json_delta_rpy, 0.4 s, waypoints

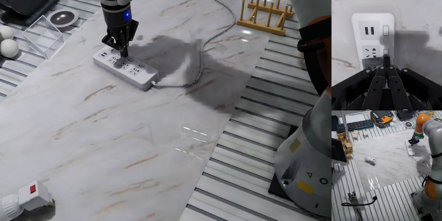R 612 -146 46, 0 0 -100, -21 -98 0, 0. Camera 88 554 743, 33 -58 -74, -89 -45 -4

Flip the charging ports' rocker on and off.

{"arm": {"position": {"x": 18.5, "y": -3.6, "z": 6.3}, "rotation": {"roll": -0.1, "pitch": -0.3, "yaw": 0.1}}}
